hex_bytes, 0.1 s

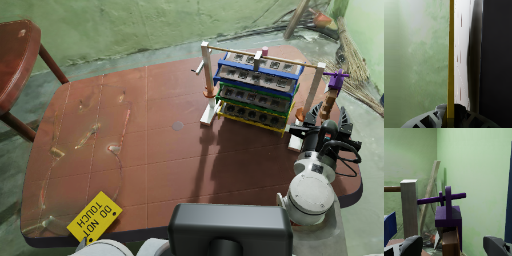R 255 557 397, 43 5 90, 90 0 -43, 45. L -455 829 170, -2 1 100, 0 100 -1, 4. Camera 851, -12 82 56, 99 14 0

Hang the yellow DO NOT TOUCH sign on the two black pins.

8008008008008008006FA7FF7C8801800800800FFF
